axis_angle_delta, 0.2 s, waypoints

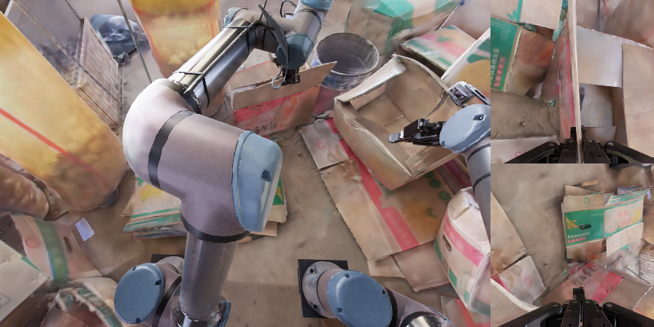R 381 -384 485, 32 52 -79, 2 83 56, 0. L 687 -123 389, 18 8 -98, 92 33 19, 5. Camera 82 0 945, 42 3 -91, 3 -100 -1

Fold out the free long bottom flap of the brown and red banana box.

right gripper: 0.0
left position: 0.8 0.4 2.7; rotation: 0.21 -0.98 0.00 3.2; gripper: 0.0
